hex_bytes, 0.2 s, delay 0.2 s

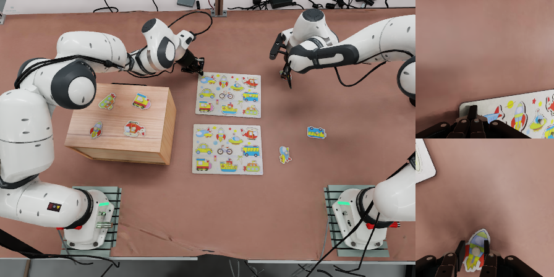R 343 1025 659, -1 100 0, 44 0 90, 29. L -51 1022 668, 51 86 0, 86 -51 0, 0. Camera 1041, -2 95 31, 100 2 0

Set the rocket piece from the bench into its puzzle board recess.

7FD7FF7F97F98067F7FEE8008047FA800800800FFF
